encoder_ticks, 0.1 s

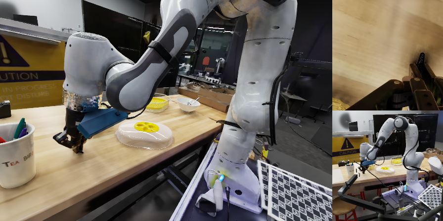R joints 7 7 30 -138 -24 154 51, 438 322 14, 24 2 -97, -9 100 0, 10. Camera 47 514 334, 42 -83 -36, -85 -50 16
2129,2124,2385,480,1771,3805,2632,10

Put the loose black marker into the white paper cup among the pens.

2129,2120,2385,477,1775,3804,2630,0
